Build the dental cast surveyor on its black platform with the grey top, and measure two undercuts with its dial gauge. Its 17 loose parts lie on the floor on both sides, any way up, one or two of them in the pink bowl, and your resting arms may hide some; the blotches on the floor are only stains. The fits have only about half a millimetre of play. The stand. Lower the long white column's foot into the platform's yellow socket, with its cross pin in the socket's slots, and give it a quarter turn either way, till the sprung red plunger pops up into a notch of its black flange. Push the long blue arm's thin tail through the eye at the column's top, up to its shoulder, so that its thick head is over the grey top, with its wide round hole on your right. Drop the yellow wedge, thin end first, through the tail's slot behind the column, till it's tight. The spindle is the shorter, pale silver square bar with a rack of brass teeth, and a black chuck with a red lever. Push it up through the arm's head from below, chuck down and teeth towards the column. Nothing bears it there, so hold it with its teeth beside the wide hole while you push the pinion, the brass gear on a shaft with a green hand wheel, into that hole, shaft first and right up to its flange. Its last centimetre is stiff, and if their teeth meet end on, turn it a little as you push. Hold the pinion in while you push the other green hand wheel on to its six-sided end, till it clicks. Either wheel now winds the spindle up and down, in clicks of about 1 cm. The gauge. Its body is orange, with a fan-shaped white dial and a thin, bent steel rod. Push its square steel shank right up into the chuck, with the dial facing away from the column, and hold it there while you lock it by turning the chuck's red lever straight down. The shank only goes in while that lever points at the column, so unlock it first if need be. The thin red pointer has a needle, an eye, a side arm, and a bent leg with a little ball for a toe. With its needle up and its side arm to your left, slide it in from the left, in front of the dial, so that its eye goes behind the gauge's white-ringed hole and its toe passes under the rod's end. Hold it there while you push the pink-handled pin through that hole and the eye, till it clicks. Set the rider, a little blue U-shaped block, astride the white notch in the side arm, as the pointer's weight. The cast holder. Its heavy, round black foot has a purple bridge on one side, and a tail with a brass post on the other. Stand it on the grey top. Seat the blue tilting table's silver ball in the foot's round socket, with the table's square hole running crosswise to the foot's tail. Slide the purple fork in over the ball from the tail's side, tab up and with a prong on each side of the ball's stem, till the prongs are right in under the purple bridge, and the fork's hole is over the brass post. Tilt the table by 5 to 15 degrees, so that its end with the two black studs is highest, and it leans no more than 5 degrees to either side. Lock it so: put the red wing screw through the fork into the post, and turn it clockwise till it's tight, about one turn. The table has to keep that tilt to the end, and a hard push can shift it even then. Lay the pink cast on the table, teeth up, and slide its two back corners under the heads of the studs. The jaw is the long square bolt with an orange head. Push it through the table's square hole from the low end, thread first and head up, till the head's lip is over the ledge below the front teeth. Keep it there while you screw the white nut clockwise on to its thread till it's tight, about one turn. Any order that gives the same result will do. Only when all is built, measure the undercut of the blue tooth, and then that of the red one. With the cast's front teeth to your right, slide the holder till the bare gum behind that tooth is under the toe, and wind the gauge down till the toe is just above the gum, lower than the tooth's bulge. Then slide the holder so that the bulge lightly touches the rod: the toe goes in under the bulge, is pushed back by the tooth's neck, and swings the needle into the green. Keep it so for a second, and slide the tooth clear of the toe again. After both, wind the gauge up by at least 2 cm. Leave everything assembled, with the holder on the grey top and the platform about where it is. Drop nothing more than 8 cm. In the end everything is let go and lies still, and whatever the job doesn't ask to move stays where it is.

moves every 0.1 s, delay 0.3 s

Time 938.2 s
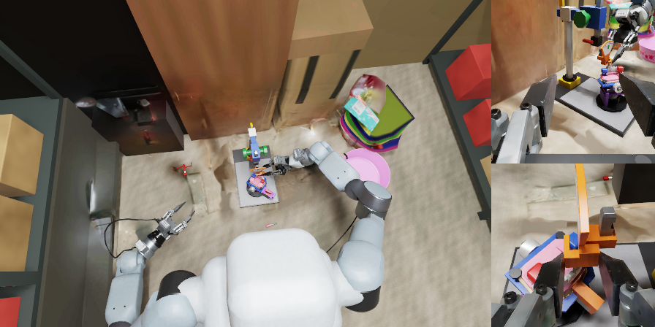C570 R510833359416552487484500599028e600742301 L438797310566512574575500434053e404736187

R499496506
R499496506
R499496506
R499496506
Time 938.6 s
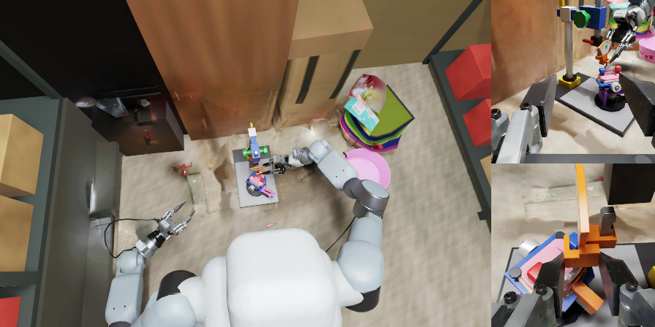C570 R510833361416552487484499599028e598742302 L438797310566512574575500434053e404736187

R499496506
R499497505
R500498503
R500499502
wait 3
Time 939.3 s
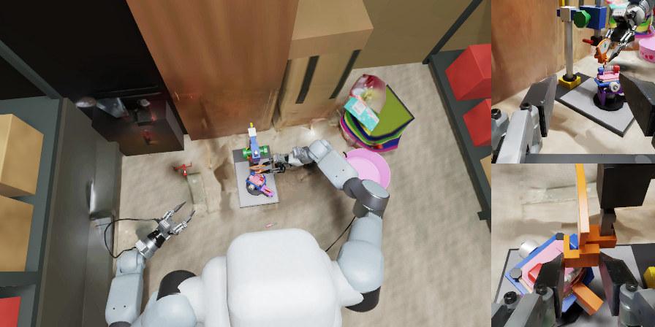C570 R510832362416552488485499599028e598742302 L438797310566512574575500434053e404736187

hold
R497499501501500501490
R495498503502500500490
R495499502
R497499499
R499500498
R500501498
R500501498
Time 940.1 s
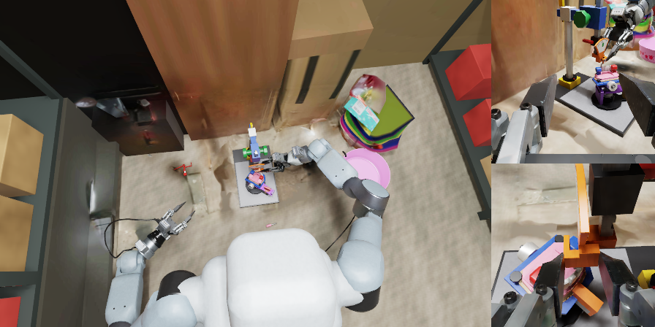C570 R509831363415552489485497599028e598742302 L438797310566512574575500434053e404736187

R500501498
R501501498
R501501498
R501501498
R501501498
R501501498
R501502498
R501502498
R501500498
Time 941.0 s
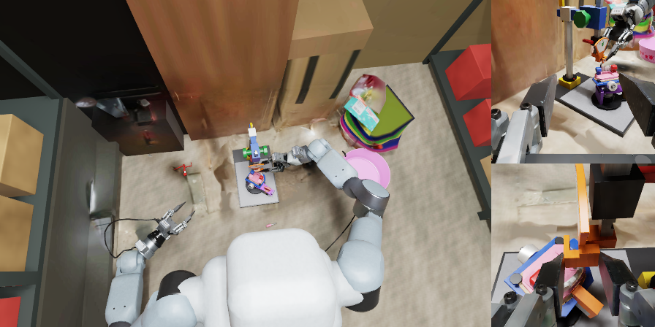C570 R508831363415552489485497599028e598741302 L438797310566512574575500434053e404736187

R501498498500501500490
R501497498
R500496498
R500496497
R500496498
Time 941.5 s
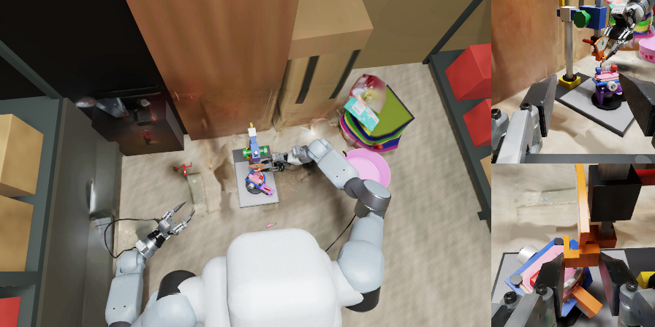C570 R509830363415552490486496599028e599741302 L438797310566512574575500434053e404736187

R500498498
hold
hold
hold
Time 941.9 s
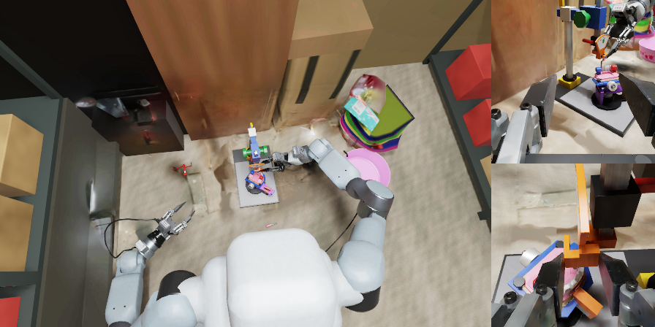C570 R509829363415552490486496599028e601740301 L438797310566512574575500434053e404736187

hold
R500497499
R500493499
R500492500
R499492500
R499493500
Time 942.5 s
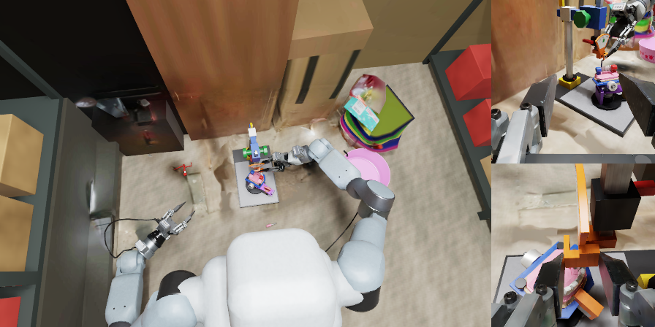C570 R509828363415552490486497599028e602740301 L438797310566512574575500434053e404736187

R500494500
R500496500
hold
hold
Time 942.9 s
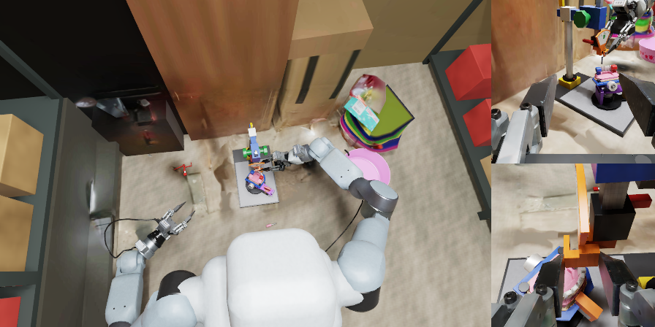C570 R509825363415552490486497599028e604739300 L438797310566512574575500434053e404736187

hold
L511503511500502500460
L521505521500505500460
L524504526501505500460
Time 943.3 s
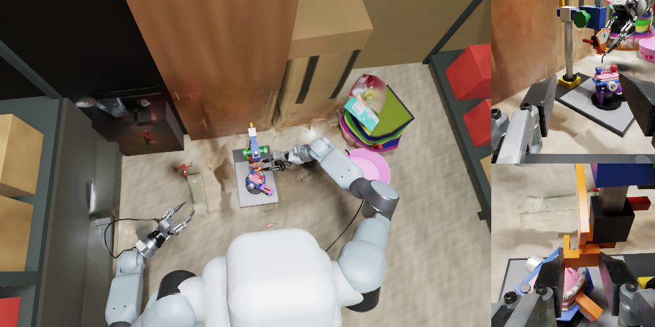C570 R509825363415552490486497599028e604739300 L438797310566512574575500434053e404737187

L523505525500505501476e512526520
L525506525500505500490e516528521
L522502527501505500500
L522504526500505501500
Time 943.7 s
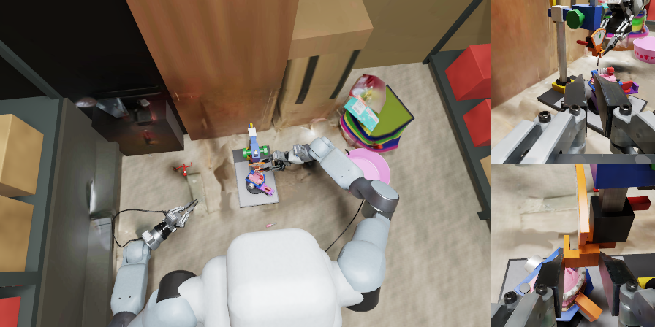C570 R509824363415552490486497599028e604739300 L446799318570513570571501429005e405742194

L524505526500505500500e515523526
L524506525500505500500e521525526
L522505527500505500500
L522504527500505500500
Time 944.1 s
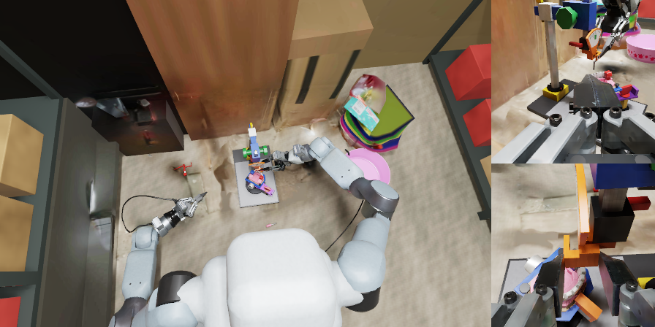C570 R509824363415552490486497599028e604739300 L455802328575514565565501424000e409751203

L523505525500505500500e521520529
L524506524500505501500e527521530
L522504528500504500500
L520503527500504500500
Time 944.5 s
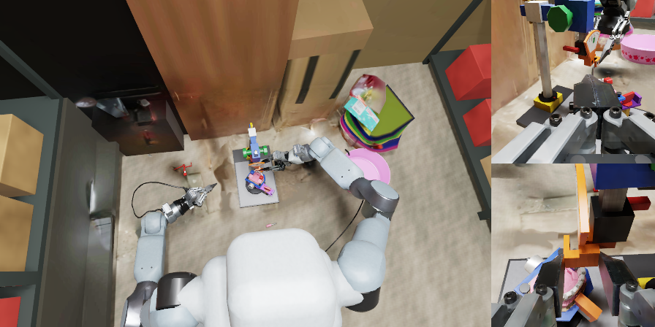C570 R509824363415552490486497599028e604739300 L465804338580514558559501419000e415759214

L523506525500505500500e522512535
L525507525499506500500e527512537
L522504527500504500500
L519503528500504501500
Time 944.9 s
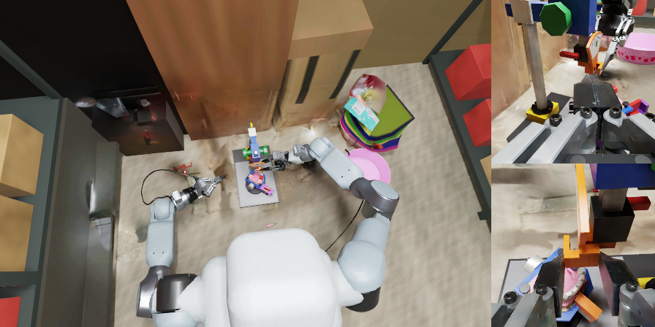C570 R509824363415552490486497599028e604739300 L475806348584515553553502415000e423765227

L523506525500505500500
L523505523500505500500e519501537
L513505514499503501500e516501524
L509501513500502500500
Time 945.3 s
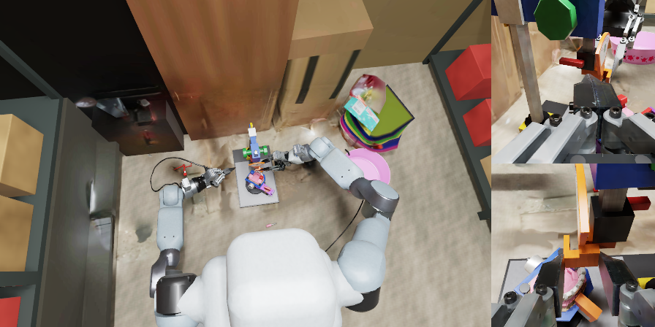C570 R509824363415552490486497599028e604739300 L484808358587516547547502412000e431768241

L508504512500502500500
L511503512500503500500
L510503509
L507502508
